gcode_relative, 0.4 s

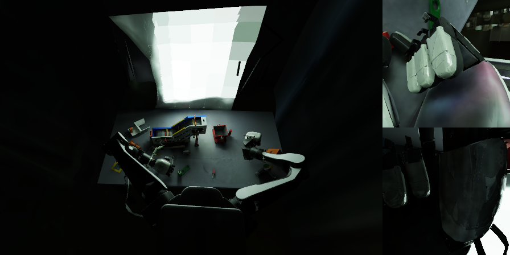R 431 -309 57, 11 14 -98, -86 51 -2, 27, tips 30 97 74, 32 45 78, 27 73 8, 43 70 -3, 56 69 -17. L 280 198 14, 30 -18 -94, -48 -88 2, 2, tips 28 -81 74, 28 -51 78, 22 -72 16, 38 -71 6, 54 -70 -5. Camera -198 31 1221, 54 4 -84, 9 -100 2

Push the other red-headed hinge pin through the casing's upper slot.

T1 G91 G1 X0.0 Y0.0 Z0.0 A0.0 B0.0 C0.0 S31.7
T1 M100 (thumb) -0.1 0.9 0.2
T2 G91 G1 X-0.6 Y-1.5 Z0.3 A0.2 B0.0 C0.1 S33.0
T2 M100 (thumb) -1.1 -12.7 4.5
T2 M100 (index) -0.6 7.0 2.7
